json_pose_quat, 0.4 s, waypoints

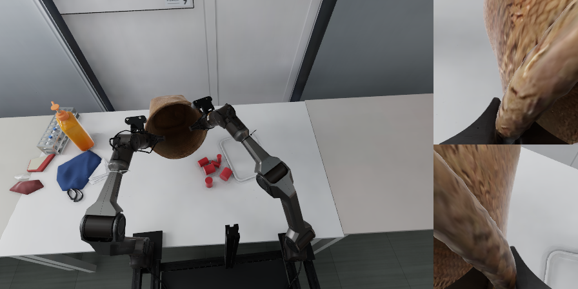R 456 42 268, 50 38 -78, 50 -86 -10, 11. L 384 259 267, 61 -5 -79, 0 -100 7, 12. Camera -192 -12 1057, 56 0 -83, -4 -100 -3
{"right": {"position": [0.456, 0.042, 0.268], "rotation": [0.132, -0.915, -0.229, -0.305], "gripper": 0.011}, "left": {"position": [0.384, 0.259, 0.267], "rotation": [0.033, 0.946, 0.012, 0.323], "gripper": 0.012}}

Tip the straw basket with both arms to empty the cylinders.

{"right": {"position": [0.452, 0.047, 0.273], "rotation": [0.125, -0.910, -0.244, -0.312], "gripper": 0.000}, "left": {"position": [0.387, 0.262, 0.274], "rotation": [0.030, 0.942, 0.020, 0.334], "gripper": 0.000}}
